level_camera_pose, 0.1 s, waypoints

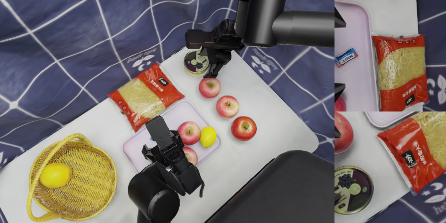R 131 737 410, -29 96 -1, -10 -2 99, 79. L -27 741 147, -30 81 51, 86 0 51, 81. Camera 832, 0 95 31, 100 0 0
R533684352471596499490498599079 L493685287470581551586500551081

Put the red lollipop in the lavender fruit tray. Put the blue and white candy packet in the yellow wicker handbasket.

R540685363476597496479498598080 L493685287469581550586500551080
